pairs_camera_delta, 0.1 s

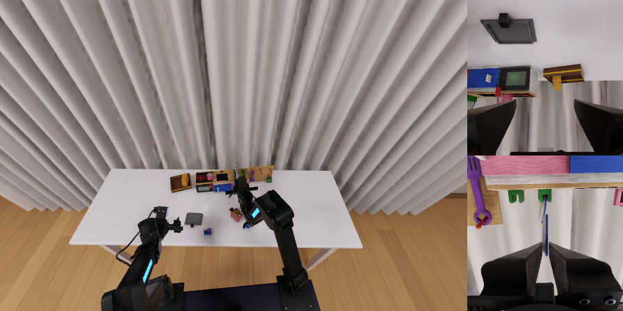R 27 135 1044, -18 -65 74, -98 12 -14, 6. L -298 300 901, 10 -20 98, -99 -6 9, 67. Camera 1016, 0 -68 -73

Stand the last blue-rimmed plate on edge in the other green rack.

R: position x=+15 y=-20 z=+13 rotation rx=+3.7 ry=+3.9 rz=+1.5 grip=-6 | L: position x=-20 y=+5 z=-6 rotation rx=-2.3 ry=-4.1 rz=-3.3 grip=+1
